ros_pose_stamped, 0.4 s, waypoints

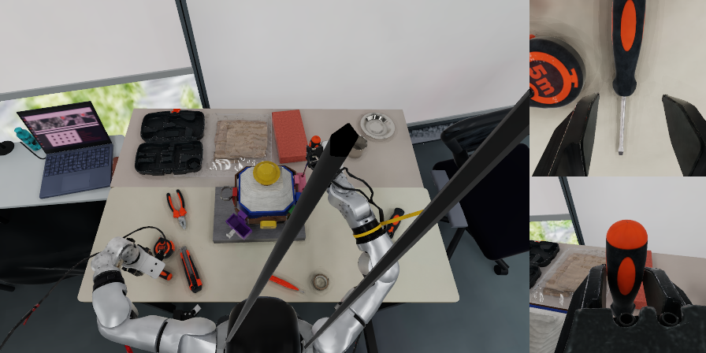R 465 -137 311, 92 29 -25, 28 -96 -7, 26. L 215 354 55, -2 -5 -100, -91 41 0, 41. Camera -2 0 981, 49 -1 -87, -1 -100 0
right_pose: {position: {x: 0.4654, y: -0.1365, z: 0.3109}, orientation: {x: -0.786, y: -0.091, z: -0.601, w: 0.113}}
right_gripper: {position: 0.0258}
left_pose: {position: {x: 0.2147, y: 0.3541, z: 0.0551}, orientation: {x: 0.543, y: -0.840, z: 0.015, w: 0.022}}
left_gripper: {position: 0.0413}

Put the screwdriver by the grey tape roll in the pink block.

right_pose: {position: {x: 0.4659, y: -0.1367, z: 0.3056}, orientation: {x: -0.781, y: -0.095, z: -0.608, w: 0.107}}
right_gripper: {position: 0.0000}
left_pose: {position: {x: 0.2156, y: 0.3535, z: 0.0554}, orientation: {x: 0.542, y: -0.840, z: 0.017, w: 0.021}}
left_gripper: {position: 0.0407}
